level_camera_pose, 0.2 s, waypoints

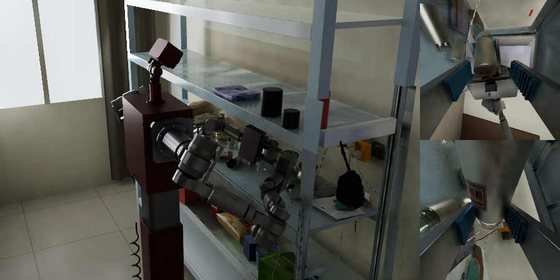R 336 736 1717, 46 11 88, 24 -97 0, 39. L 271 708 1739, 75 24 -61, 18 -97 -16, 56. Base. Camera 863, 0 34 94, 100 0 0
R584684679546511588524403500039 L568677685575524439518403484056 B500500500

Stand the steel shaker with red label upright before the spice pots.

R583685682549513586536407494028 L563676690577524441515403480056
